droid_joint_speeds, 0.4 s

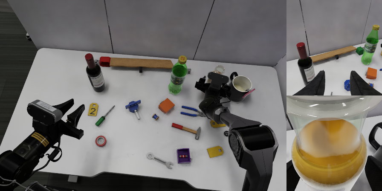R joints 17 127 -69 56 -33 -39, 537 -251 86, 85 -21 -49, -23 -97 1, 77. L joints -22 37 -36 2 21 -2, 243 217 343, 88 -33 -33, -35 -94 0, 32. Camera -4 -7 938, 46 5 -89, 12 -99 0

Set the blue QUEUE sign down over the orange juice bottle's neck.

[0.13, -0.28, 0.35, 0.08, -0.09, 0.03, 0.22, 0.00, 0.00, 0.00, 0.00, 0.00, 0.00, 0.67]
